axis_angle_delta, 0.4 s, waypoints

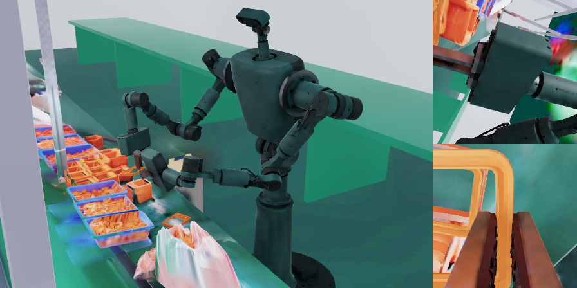R 540 -280 92, -6 13 -99, -87 -49 -1, 5. L 592 -108 176, 18 -98 -4, 38 3 92, 86. Base. Camera 1201 1497 868, -47 -81 -34, -87 50 0

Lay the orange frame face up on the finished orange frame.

right position: -0.1 0.6 1.6; rotation: 0.78 0.47 -0.41 15.7; gripper: 0.0
left position: 0.0 0.0 0.0; rotation: 0.41 -0.81 0.41 0.1
